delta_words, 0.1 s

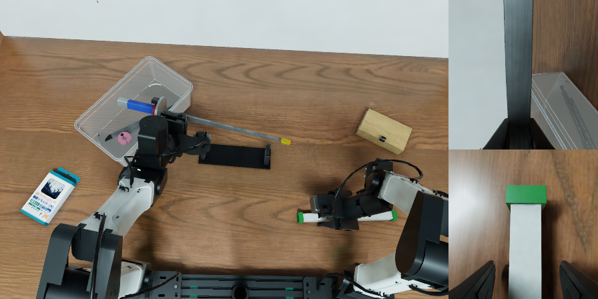R 277 911 208, -55 84 -2, -4 0 100, 46. L -96 762 424, 26 44 86, -10 90 -43, 14. Camera 933, 1 91 41, 100 -2 0

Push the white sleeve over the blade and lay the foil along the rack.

R left 4 down 9 near 2 tipnear 1 tipleft 1 close 1 L right 0 close 14
